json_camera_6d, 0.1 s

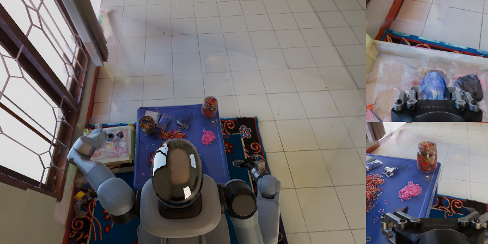R 320 175 1245, -22 -38 90, 96 -27 13, 104. L -548 115 1626, -12 9 99, 96 -26 14, 51. Camera 1738, -2 -49 -87
{"right": {"position": [0.320, 0.175, 1.245], "rotation": [-0.190, -0.887, -0.420, 0.956, -0.265, 0.126], "gripper": 0.104}, "left": {"position": [-0.548, 0.115, 1.626], "rotation": [-0.265, -0.963, 0.053, 0.957, -0.256, 0.136], "gripper": 0.051}}

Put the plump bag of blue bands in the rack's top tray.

{"right": {"position": [0.320, 0.175, 1.245], "rotation": [-0.190, -0.887, -0.420, 0.956, -0.265, 0.126], "gripper": 0.104}, "left": {"position": [-0.549, 0.115, 1.631], "rotation": [-0.281, -0.959, 0.042, 0.951, -0.272, 0.143], "gripper": 0.030}}
